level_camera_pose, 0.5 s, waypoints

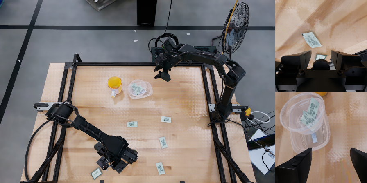R 107 913 537, -61 78 -13, -2 16 99, 49. L -157 999 61, -33 90 -30, 74 5 -67, 48. Camera 1039, 0 91 42, 100 0 0
R527728384439578487498516599049 L461750265467590470574505433048

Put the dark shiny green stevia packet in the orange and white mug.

R527728384439578486498516599050 L451754254457585470557500418050
